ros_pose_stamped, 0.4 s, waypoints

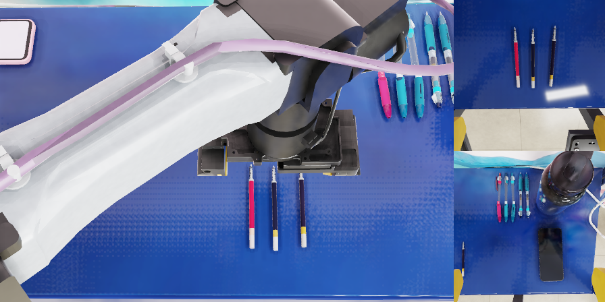R 270 -276 313, 47 0 -88, 0 -100 1, 93. L 220 -32 152, 1 0 -100, 0 -100 0, 91. Camera 9 -1 714, 37 3 -93, 1 -100 -3
right_pose: {position: {x: 0.2699, y: -0.2757, z: 0.3128}, orientation: {x: 0.970, y: 0.001, z: 0.245, w: 0.003}}
right_gripper: {position: 0.0930}
left_pose: {position: {x: 0.2204, y: -0.0320, z: 0.1523}, orientation: {x: -1.000, y: 0.001, z: -0.003, w: 0.000}}
left_gripper: {position: 0.0914}

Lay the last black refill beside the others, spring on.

finished: true
